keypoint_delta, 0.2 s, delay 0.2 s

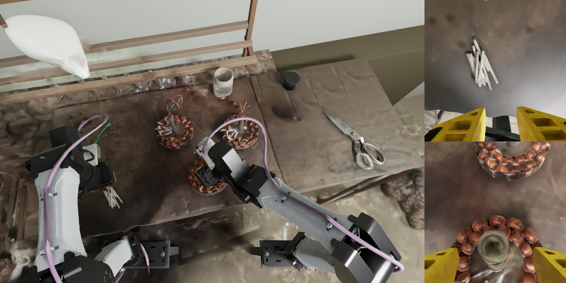R -22 746 241, -50 74 44, 70 6 71, 62. L -327 720 178, -2 100 8, 93 -1 36, 25. Camera 867, -1 92 39, 100 1 0

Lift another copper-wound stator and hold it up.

R541457493498498508517497512 L500500500504500502496500498
